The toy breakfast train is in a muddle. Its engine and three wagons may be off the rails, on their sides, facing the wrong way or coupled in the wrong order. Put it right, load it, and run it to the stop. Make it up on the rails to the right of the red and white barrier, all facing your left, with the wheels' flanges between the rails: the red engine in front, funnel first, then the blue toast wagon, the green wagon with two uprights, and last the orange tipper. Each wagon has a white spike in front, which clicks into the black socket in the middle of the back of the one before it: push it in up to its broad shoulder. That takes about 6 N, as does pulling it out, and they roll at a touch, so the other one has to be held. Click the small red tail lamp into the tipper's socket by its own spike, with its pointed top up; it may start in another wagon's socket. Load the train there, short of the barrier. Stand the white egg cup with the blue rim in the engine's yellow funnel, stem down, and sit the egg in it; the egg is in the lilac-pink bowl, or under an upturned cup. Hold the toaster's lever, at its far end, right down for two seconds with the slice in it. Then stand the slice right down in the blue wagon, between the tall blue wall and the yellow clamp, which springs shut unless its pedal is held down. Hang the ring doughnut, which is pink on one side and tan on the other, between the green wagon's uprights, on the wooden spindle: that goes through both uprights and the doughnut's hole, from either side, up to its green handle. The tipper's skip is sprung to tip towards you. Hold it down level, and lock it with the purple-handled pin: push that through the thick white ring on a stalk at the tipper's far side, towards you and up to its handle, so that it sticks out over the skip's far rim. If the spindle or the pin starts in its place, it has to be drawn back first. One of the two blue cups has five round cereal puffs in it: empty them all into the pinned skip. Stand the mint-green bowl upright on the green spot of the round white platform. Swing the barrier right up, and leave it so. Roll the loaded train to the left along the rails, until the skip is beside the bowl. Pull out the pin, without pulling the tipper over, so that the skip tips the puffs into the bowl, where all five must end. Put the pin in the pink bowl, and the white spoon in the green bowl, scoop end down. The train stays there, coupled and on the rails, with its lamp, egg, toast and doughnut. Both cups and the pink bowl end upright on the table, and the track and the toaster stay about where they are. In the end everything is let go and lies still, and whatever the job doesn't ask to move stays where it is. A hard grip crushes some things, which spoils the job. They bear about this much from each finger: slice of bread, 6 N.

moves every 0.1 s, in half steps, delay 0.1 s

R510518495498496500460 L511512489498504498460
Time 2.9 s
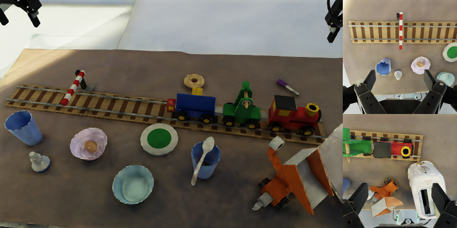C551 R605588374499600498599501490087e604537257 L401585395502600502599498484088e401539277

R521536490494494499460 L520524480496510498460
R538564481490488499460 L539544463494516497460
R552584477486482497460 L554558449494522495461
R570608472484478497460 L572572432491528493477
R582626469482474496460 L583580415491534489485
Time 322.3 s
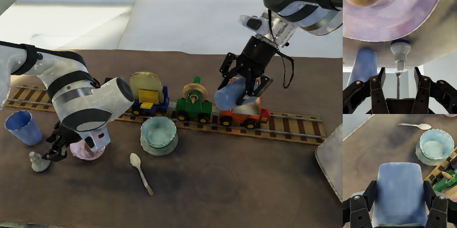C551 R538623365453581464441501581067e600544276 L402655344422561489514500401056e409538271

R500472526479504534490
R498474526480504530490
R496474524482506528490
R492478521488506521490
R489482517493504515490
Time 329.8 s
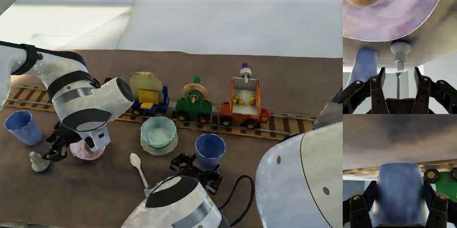C551 R525660337550546574417499556067e574545263 L402655344422561489514500401056e409538271

R488526503504488496490
R487520507504488496490
R487510509504488496490
R487510509504488496490
R487512509504488498490
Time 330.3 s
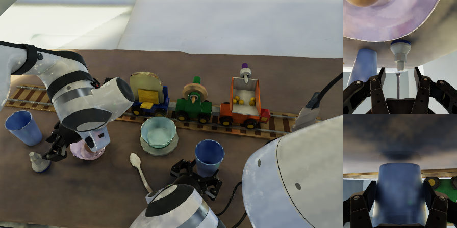C551 R525665336550544575417500555067e572547267 L402655344422561489514500401056e409538271

R485516507504488498490
R485514507504488498490
R485508507504490496490
R485504507504490496490
R485500509504488498490
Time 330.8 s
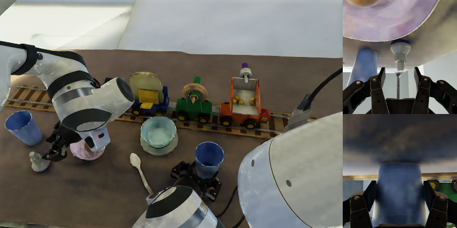C551 R525668336550544575417500555067e570548268 L402655344422561489514500401056e409538271

R485498507504488498490
R487498507502488498490
R487498507502488498490
R487498507502488498490
R487498507502488498490
R487498507502488498490
R487498507502488498490
R488500505502490498490
R494502501500492498490
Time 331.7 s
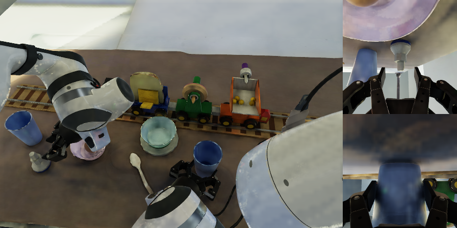C551 R524667338548543577416499554067e570549268 L402655344422561489514500401056e409538271

R498504498
R500504498
hold
hold
hold
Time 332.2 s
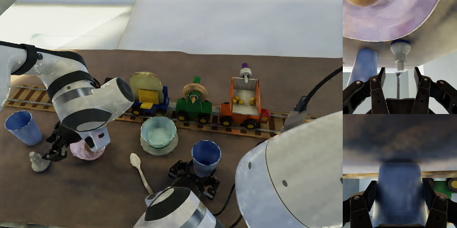C551 R523667338547542578415499552067e570549268 L402655344422561489514500401056e409538271

hold
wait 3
L488510497
L476520496
L461530495
L458534498
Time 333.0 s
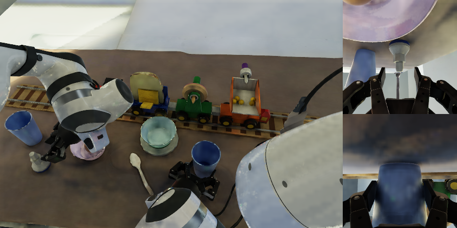C551 R523668338546542578414500551067e570549268 L401656344422561488514499401056e409538271

L462528501
L466526503
L470522505
L472520506
L477516508
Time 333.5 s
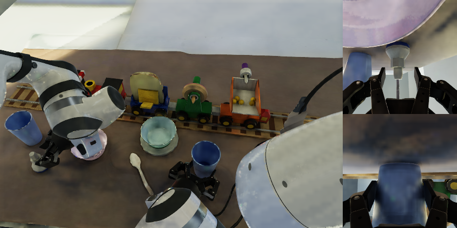C551 R523668338546542578414500551067e570549268 L395661342422561488514498401056e408538271

L479516508
L479516508
L477518508
L477518508
L481514508
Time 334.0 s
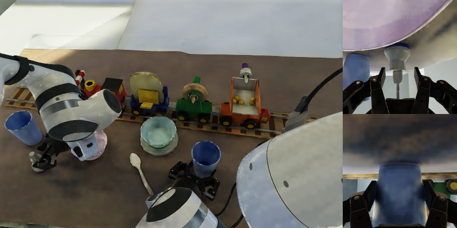C551 R523668338546543578414500551067e570549268 L392663341422561488514498401056e408538272

L485512509
L489508511
L491508511
L491506511
L491506511
L491506511
L491506511
L491506511
L493506509
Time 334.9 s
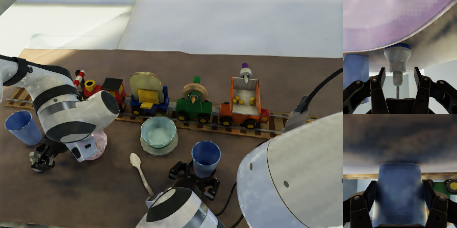C551 R523668338546543578414500551067e570549268 L391664342422561488514499401056e408538272

L495506506
L498506504
L502504502
L504504502
L504504502
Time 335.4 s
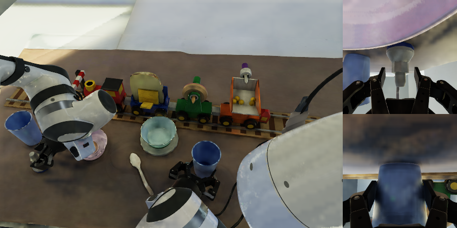C551 R524668338546543578414500551067e570549268 L390664342422562489514500401056e407538272

L504502502
L504502502
L504502502
L504502502
L504502502
L504502502
L502502502
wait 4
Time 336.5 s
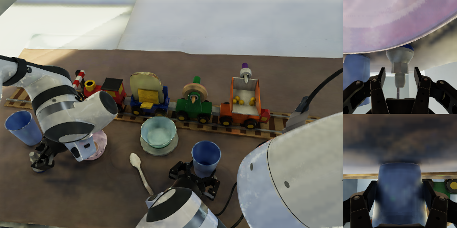C551 R524668338546543578414500551067e570548268 L390664342422562489514500401056e408538272

hold
hold
L502498504502500500460
L502498502500500500460
L500500500500500500460
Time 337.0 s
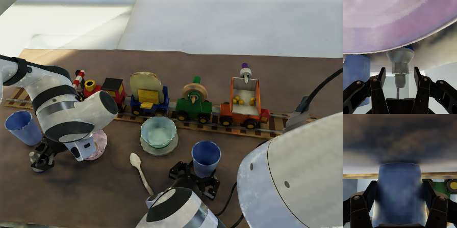C551 R524668338546543578414500551067e570548268 L390664343422561489514500401047e408538272

L500500500500500500461
L500500500500500500469
L500500500500500500469
L500500500500500500469
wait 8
R500500500500500500521
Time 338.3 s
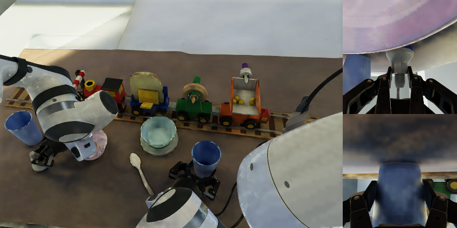C551 R524668338546542578414500551067e570548268 L390664343422561489514500401032e408538272

R500500500500500500521
R500500500500500500521
R500500500500500500514
hold
hold
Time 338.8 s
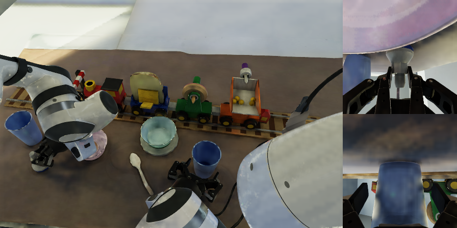C551 R524668338546542578414500551087e570548268 L390664343422561489514500401032e408538272

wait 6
R488492481 L500478498
R479482464 L500454496502500498490
R476454436499502508500 L502422480509500487490
R479428416497504514500 L505392463514500475490
R505400415494508529500 L507374439521502462490
R533382421493508539500 L507372415524502450490
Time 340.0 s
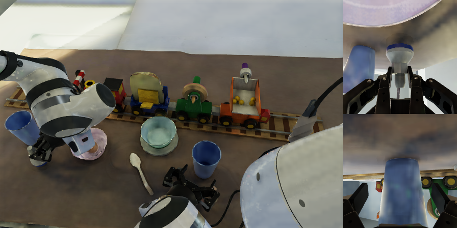C551 R520663329546546576415498553087e573546261 L391657344424564492514505401031e404538264

R561376435492508547500 L505380399527502443490
R578372445494510549500 L505392391527502439490
R589382462494512551500 L509402393525502440490
R590396474494514551500 L513410396525504440490
R588420494492516551500 L516420404523504440490
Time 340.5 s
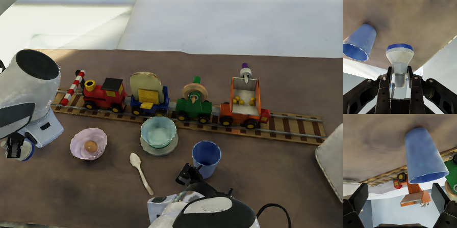C551 R529643317539563567424480562087e595537230 L391633333444583504519517403031e383546225

R583440507490516549500 L516430408521506440490
R557466507491512539500 L518456426516506452490
R554482519489510535500 L512472429514508455490
R551494530487512535500 L506482427514508455490
R547498534487510533500 L504490431510508457490
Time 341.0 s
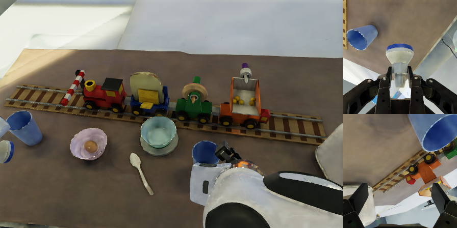C551 R544632320529575560438466571087e613541210 L390619322467593515527525407031e370569201

R552498544487512533500 L494498428512508455490
R554498550487514533500 L488506427514508455490
R559498555487514533500 L486512427516508454490
R561498559485516533500 L491522437518510452490
R563500561485516531500 L496532448518510452490e541672434
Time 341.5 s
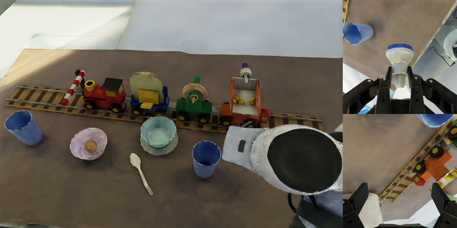C551 R556632329519584550452463580087e618542210 L383616312486597520535524409031e367590189

R561500561487518531500 L500538458518512452490e561652441
R558500563484518529500 L508550475518510452490
R556502569484520529500 L511558493518510454490
R552502572482518528500 L521558508520510456490e577576467
R547510582480520526500 L526564526522510456490e574550474
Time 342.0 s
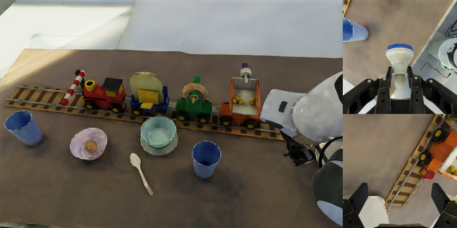C551 R569631339508591540469464588087e621542213 L376624307509596526542520412031e376608181

R544520593478522526500 L523570536522510456490
R536524591480522522500 L523564536520508458490
R529534598478522520500 L518566541518508458490e548474494
R523540602476524520500 L512568545516508458490e528444502
R514538593477520518500 L508564542511506465490
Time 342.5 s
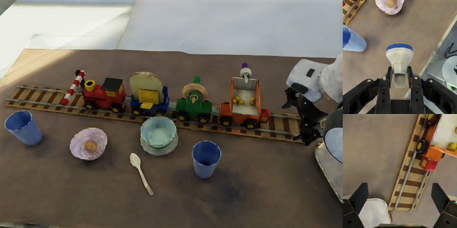C551 R579633350496596529487471595087e619538224 L377636312533587536547517413031e386611178

R511546599477522516500 L501572540509506463490
R507552600475524514500 L499574540509506463490
R504550592475522512500 L501566540509506465490e442440525
R500556594475520510500 L500564542509508463490e416452531
R494562597473520510500 L496564547509508461490
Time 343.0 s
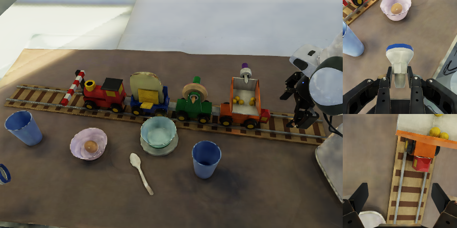C551 R581639364486597517504483599087e611536242 L375650318552576540551510415031e385601179

R494558589475518508500 L496556545509508465490
R495554581478516504500 L496556545509510467490
R496546569482512502500 L498550542508510471490
R495538557486510501500 L499544538508508475490
R500528542490508501500 L503528530508508481490
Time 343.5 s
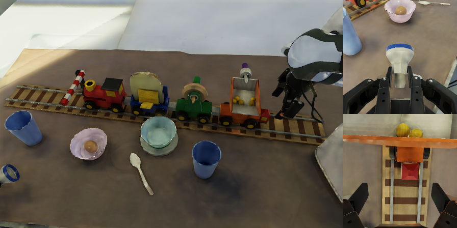C551 R580647376480598507514496599087e601538260 L373662323566563540552500414031e371596185

R505518530492506499500 L506522524509506489490
R508512519494504499500 L508518517509506493490
R507510513 L511518515510504495490
R505510512 L511518513508504497490
R505512512 L513514515508504497490e478526504
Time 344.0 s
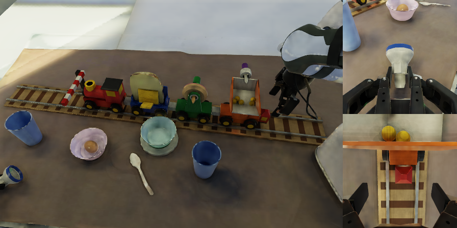C551 R579648379479598505516498599087e598540264 L372668324570559540551498414031e364598188

R505512512 L514512517508506497490e476526506
R505512512 L516512519508506497490
R505512512 L516512521510506495490
R505512512 L514508521510506495490
R505512512 L514502521510506495490
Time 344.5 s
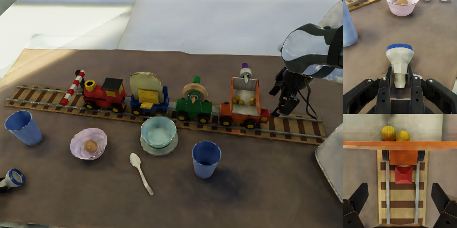C551 R579648379479598505517499599087e597540265 L372672324570560540551497414031e363598188

R503510512 L512498521510504497490
R501506508 L514496519510504497490
R500502504 L514496519510504497490
L514496519510506497490
R498496498 L514496519510506497490
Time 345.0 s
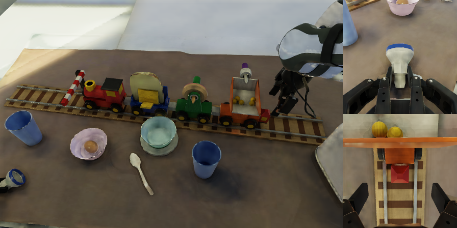C551 R580650381480598503518500598087e596541267 L372672324570559540551497414031e362598188

R498496496 L514496519510506497490
R498496496 L514496519510504497490
R498496496 L514496519510504497490
R498496496 L514496517508504495490
R498496496 L514496517508504495490
R498496496 L511496515508504495490
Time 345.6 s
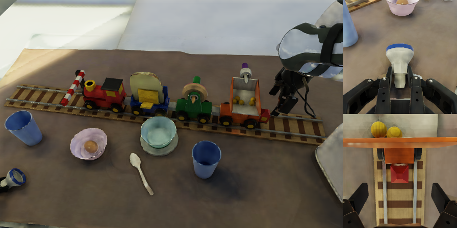C551 R580650381480598503518500598087e596541267 L372672325570559540551498414031e362598189

R498496496 L511496515508504495490
R498496496 L511496515508504495490
R498496496 L511496513508504495490
R498496496 L511496513508504495490
R498496496 L511496513506502495490
R500498496 L511496513506502495490
R500498496 L511496513506502495490
R500498496 L511496513506502495490
R500498496 L511496513506502495490
R500498496 L511496513506502495490
R500498496 L511496513506502495490
R500498496 L511496513506502495490
R500498496 L511496511506502495490
L511496511506502495490
L511496511506502495490
R500502496 L511496511506502495490
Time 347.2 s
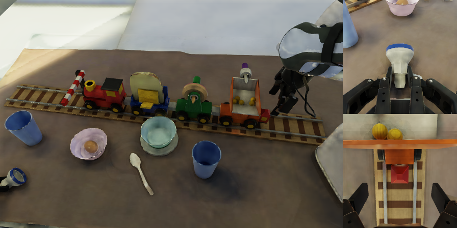C551 R580649381480598504517500598087e596541267 L372672325570559540550499414031e361599189

L511496511506502495490
L511496511506502495490
L511496511506502495490
L511496511506502495490
L511496511506502495490
R500500502500500500469 L505496506502502498540
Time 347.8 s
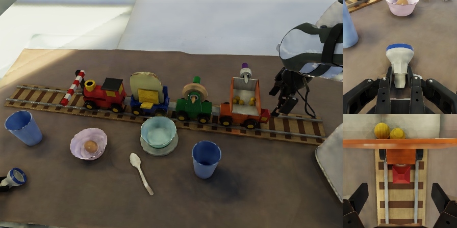C551 R580650380480598503517500598087e596540267 L372672325570559540550499414031e361599189

R502500502500500500469 L500498498500500500540
R502500502500500500470 L500498498500500500540
R502500502500500500486 L500498500500500500536
L487484491500500500523
L474472482500500500511
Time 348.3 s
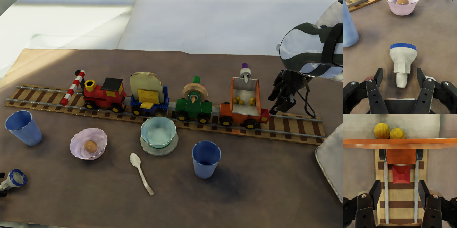C551 R580650380480598503517500598056e596540267 L372672325570559540551499414071e362598189

L457452470
L448434456498502502500
L475422444489504515500
L508416435481508532500
L550420427470510547500
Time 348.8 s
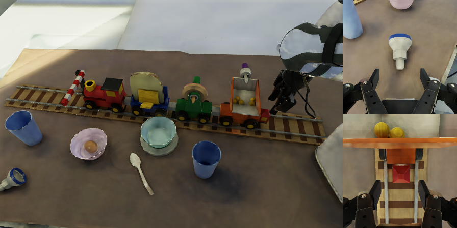C551 R580650380480598503517500598056e596540267 L363667319565567536549499413077e367595187

L581432421463512555500
L599448417457512562500
L603458419453512564500
L604466451455512564500e520484500
L605472483457512564500e451450538
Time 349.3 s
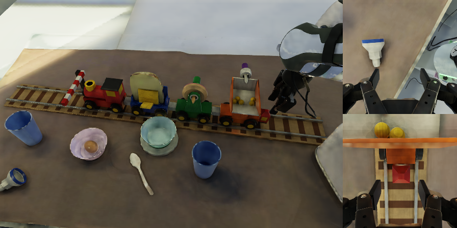C551 R580650380480598503517500598056e596540267 L373655306533594510542494410077e384584186

L597486526457514562500
L589498555451516562500
L563516577443516563500
L536526595437516566500
L515534607434514570500e599254879
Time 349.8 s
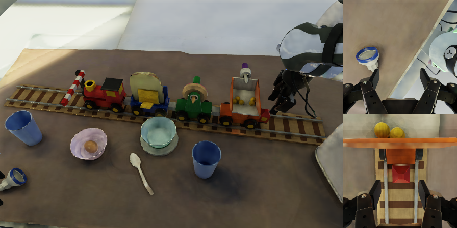C551 R580650380480598503517500598056e596540267 L386652312492599488538492408077e375567204

L504538612432512572500e662312886
L503538606438508568500e683382850
L506536594445506559500
L508528568454502546500
L510518543463498535500
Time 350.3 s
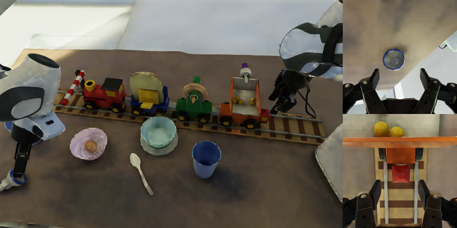C551 R580650380480598503517500598056e596540267 L386657332452579462535478409077e392537258

L509506515476494520500
L511498493485492507500
L512494479490490499500
L513494469492490497500
L515496467492492495500
